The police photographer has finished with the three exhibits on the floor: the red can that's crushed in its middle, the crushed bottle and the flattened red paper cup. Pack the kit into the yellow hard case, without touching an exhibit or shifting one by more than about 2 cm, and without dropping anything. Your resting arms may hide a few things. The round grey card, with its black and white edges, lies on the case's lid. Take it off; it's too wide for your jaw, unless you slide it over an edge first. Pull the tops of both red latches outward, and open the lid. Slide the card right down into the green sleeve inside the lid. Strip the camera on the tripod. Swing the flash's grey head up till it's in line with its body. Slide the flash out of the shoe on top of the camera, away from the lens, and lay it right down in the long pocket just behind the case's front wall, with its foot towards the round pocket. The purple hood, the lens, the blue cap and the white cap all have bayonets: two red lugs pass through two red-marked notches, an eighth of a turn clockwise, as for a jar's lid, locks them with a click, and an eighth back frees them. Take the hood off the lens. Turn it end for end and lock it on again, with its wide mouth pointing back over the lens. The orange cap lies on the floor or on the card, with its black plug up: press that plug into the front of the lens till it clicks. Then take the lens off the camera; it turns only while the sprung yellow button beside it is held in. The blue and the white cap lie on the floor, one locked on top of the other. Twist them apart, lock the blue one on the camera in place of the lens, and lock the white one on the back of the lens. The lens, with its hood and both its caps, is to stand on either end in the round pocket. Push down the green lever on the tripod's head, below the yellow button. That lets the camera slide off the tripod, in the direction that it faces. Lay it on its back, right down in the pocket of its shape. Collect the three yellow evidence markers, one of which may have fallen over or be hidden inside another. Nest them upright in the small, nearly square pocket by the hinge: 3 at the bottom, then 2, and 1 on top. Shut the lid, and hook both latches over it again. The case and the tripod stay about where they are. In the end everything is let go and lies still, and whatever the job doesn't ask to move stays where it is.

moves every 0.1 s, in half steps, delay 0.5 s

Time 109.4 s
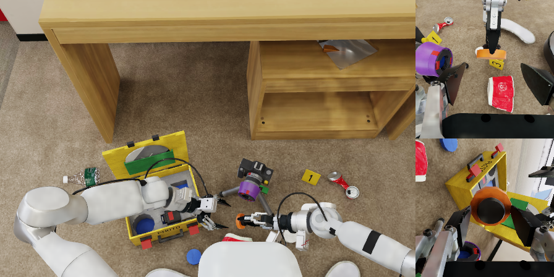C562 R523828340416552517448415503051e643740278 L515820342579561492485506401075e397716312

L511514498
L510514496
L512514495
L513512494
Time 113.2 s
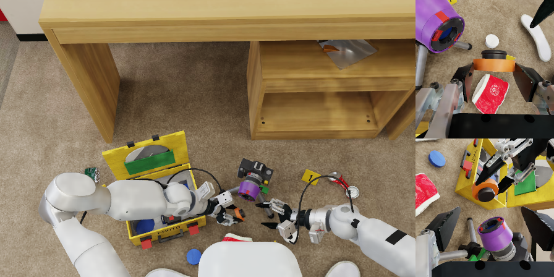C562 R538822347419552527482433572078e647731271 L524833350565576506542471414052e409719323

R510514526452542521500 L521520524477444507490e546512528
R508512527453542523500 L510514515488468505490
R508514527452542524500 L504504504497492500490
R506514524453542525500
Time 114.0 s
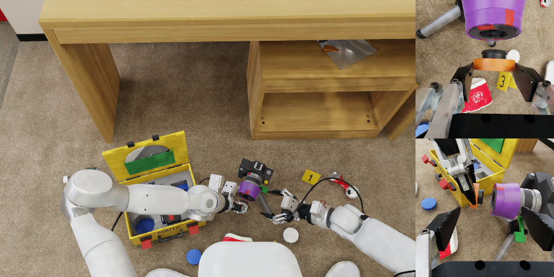C562 R543825358423551539544498590078e646736271 L527839357550585518583460462052e417723328

R504512523457542530500
R500512521456542531500e492528491 Le515480511
R501512523456542531500e491530490 Le518478511
R500510521457542536500
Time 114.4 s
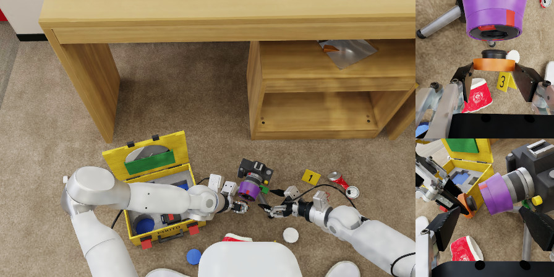C562 R544827363426551545565538566078e645739271 L527839357550585518583459462052e418721329

R502510520457540536500
R500512518458540534500
R499508520460542536500
R498506510476524521500
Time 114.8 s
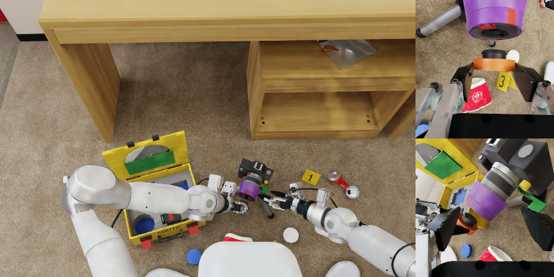C562 R545830368430550551568568526078e644743271 L527839357550585518583459462052e419720329

R496502501494506505500 Le510490505
Le510490505
hold
hold
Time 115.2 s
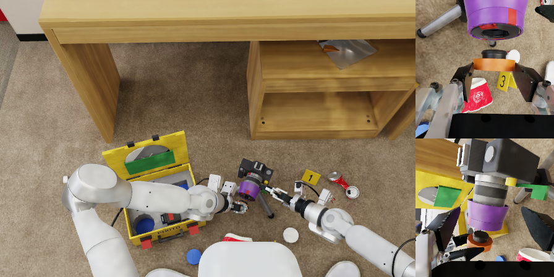C562 R546832373434549557547586481078e642747270 L527839357550585518583459462052e420719330

hold
hold
hold
hold
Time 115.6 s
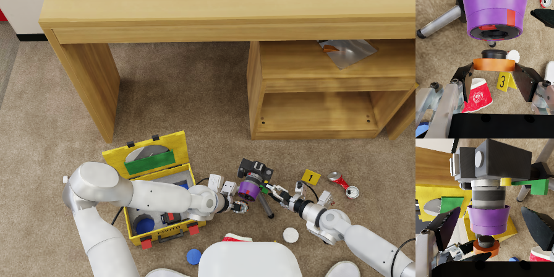C562 R546832373434549557546586480078e642748270 L527839357550585518583459462052e421718330

hold
R484512515
R470524526
R464524532501498501500
R474520528
R488514516
R489512512
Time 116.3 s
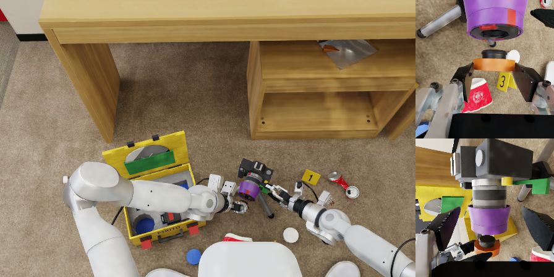C562 R544832373434549557546586479078e641749271 L527839357550585518583459462052e421717330

R490512509
R485512510
R490510509
R492510509
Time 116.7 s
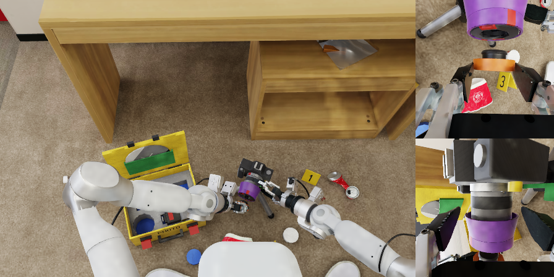C562 R538836379434548557545587480078e637755275 L527839357550585518583459462052e421717330

R492510509
R491510508
R493508507
R497506503499498499460
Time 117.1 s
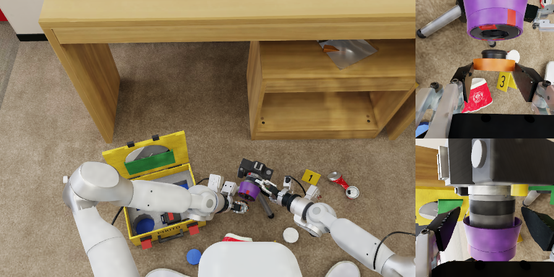C562 R536838380433548557545587480078e635757276 L527839357550585518583459462052e421717330

R500504500499498499460
R501502501501500499468
R501500501501500499478
R501500501500500500478
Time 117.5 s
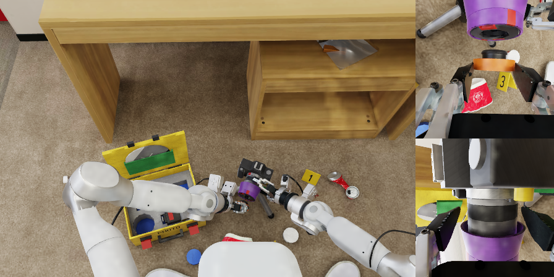C562 R534839382433548557545587480078e634759278 L527839357550585518583459462052e421717330

R501500501500500500478
hold
hold
hold
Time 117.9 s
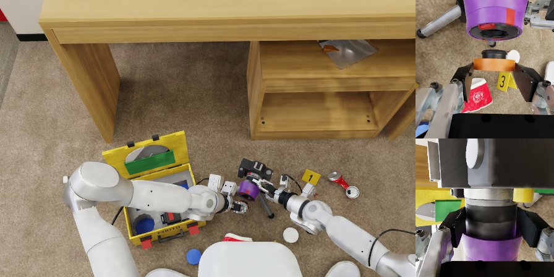C562 R534840382433548557546587480060e633759278 L527839357550585518583459462052e421717330

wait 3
L502500506
L505500512
L505498512
L508496512
L509498513499500501490
L506498513e515492508
L505496514
L503498513
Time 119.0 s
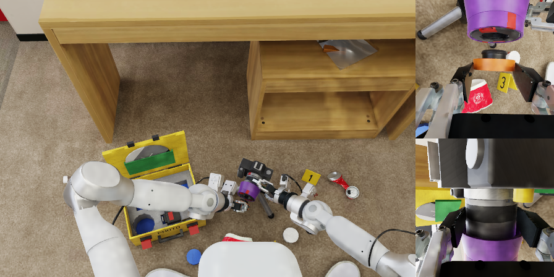C562 R534840382433548557546587480060e633759278 L527839359550585518583459462052e422717331

L504500510
L505498512
L506496513
L505494512
